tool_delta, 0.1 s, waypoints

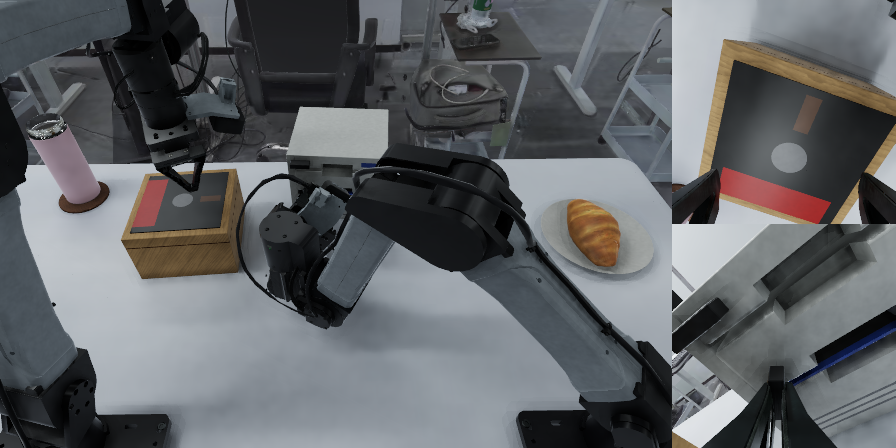R -60 491 553, 8 1 100, 82 57 -7, 9. L -232 402 525, 3 100 7, 39 6 -92, 81. Camera 563, -1 71 70, 100 2 0

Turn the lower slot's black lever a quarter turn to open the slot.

R501494500501499596491 L538508492491494538499
